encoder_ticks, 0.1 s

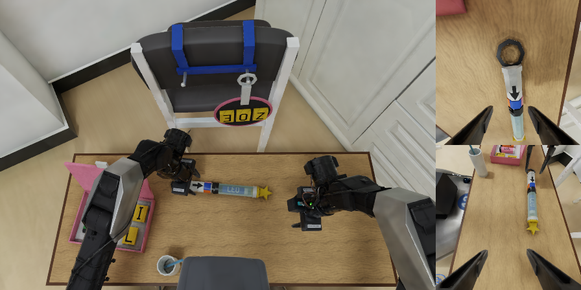R joints 17 107 -67 27 13 -75, 323 -189 451, -1 34 -94, 100 2 0, 59. L joints -24 143 -120 45 -15 -101, 426 94 374, -5 -39 -92, 98 -18 2, 53. Camera 160 -1 1276, 41 3 -91, 2 -100 -2
2238,3270,1283,2351,2196,1191,59,1780,3675,681,2557,1874,899,53

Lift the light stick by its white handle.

2238,3270,1283,2351,2195,1191,60,1785,3692,667,2547,1868,872,52
